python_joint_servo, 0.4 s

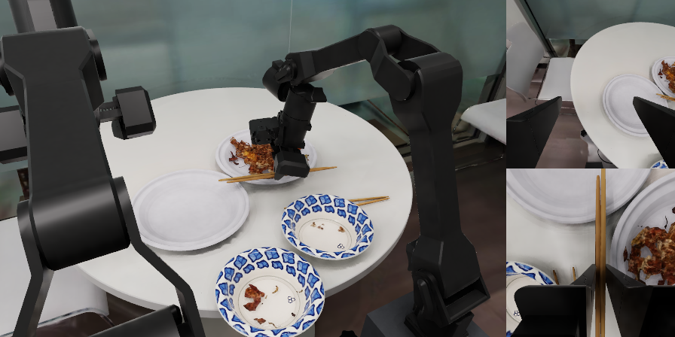R joints 2 116 87 -57 -13 -64, 395 -153 64, 7 22 -97, 92 -39 -3, 8. L joints -1 72 77 -48 -1 1, 353 198 273, 73 0 -68, -2 -100 -2, 86. Camera -172 189 558, 72 -36 -59, -45 -90 0
right.servo_j([0.031, 2.021, 1.515, -0.986, -0.220, -1.122])
right.gripper.move(0.008)
left.servo_j([-0.020, 1.261, 1.351, -0.839, -0.019, 0.012])
left.gripper.move(0.086)

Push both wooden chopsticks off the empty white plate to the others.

right.servo_j([-0.306, 1.984, 1.385, -0.975, -0.290, -1.529])
right.gripper.move(0.003)
